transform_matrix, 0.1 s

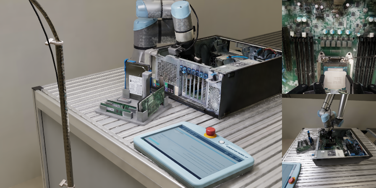R 332 -19 52, 0 26 -97, -100 -1 0, 42. Camera 1391 -1158 567, -72 59 -37, 63 78 0
matrix: 0.008 -1.000 -0.001 0.332 -0.967 -0.009 0.255 -0.019 -0.255 -0.001 -0.967 0.052; gripper: 0.042

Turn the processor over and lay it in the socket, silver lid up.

matrix: 0.007 -1.000 -0.002 0.332 -0.967 -0.008 0.256 -0.019 -0.256 0.000 -0.967 0.049; gripper: 0.030
